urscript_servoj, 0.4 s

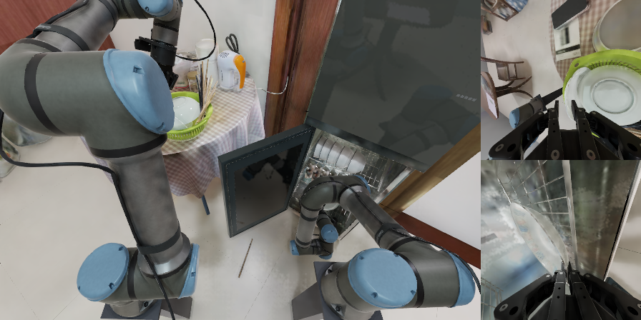R joints -87 -209 -78 73 85 124, 535 -437 37, 81 -5 -58, -47 54 -70, 6. L joints -85 -111 -68 -118 107 -58, 522 296 819, -43 26 -87, 73 -46 -50, 30. Camera -111 -2 1273, 63 2 -78, 2 -100 0
servoj([-1.5197, -3.6497, -1.3691, 1.2806, 1.4911, 2.1697]) # right
rq_move(239) # right
servoj([-1.4897, -1.9287, -1.1870, -2.0582, 1.8594, -1.0091]) # left
rq_move(169) # left

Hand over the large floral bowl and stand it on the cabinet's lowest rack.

servoj([-1.5215, -3.6594, -1.3513, 1.2741, 1.4930, 2.1684]) # right
rq_move(254) # right
rq_move(168) # left
